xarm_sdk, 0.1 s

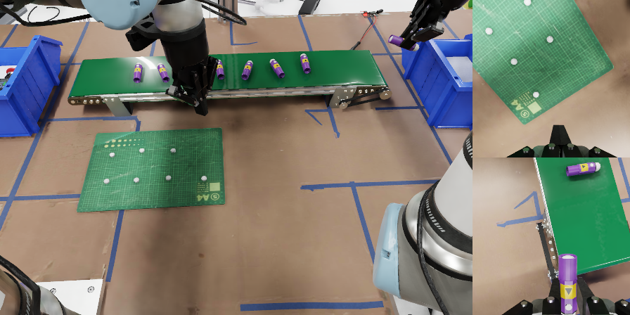R 541 -378 204, 19 25 -95, 97 -21 14, 18. L 385 64 168, -8 -11 -99, 82 -57 0, 0. Camera -131 18 631, 65 -2 -76, -5 -100 -1
right.set_servo_cartesian([540.5, -378.2, 204.4, 171.9, -16.1, 79.8])
right.set_gripper_position(169)
left.set_servo_cartesian([384.6, 64.1, 167.8, -179.8, 8.1, 55.2])
left.set_gripper_position(0)

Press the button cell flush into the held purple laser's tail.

right.set_servo_cartesian([548.8, -501.1, 197.3, 177.3, -4.6, 85.7])
right.set_gripper_position(0)
left.set_servo_cartesian([340.8, 59.4, 108.9, -180.0, 1.2, 55.2])
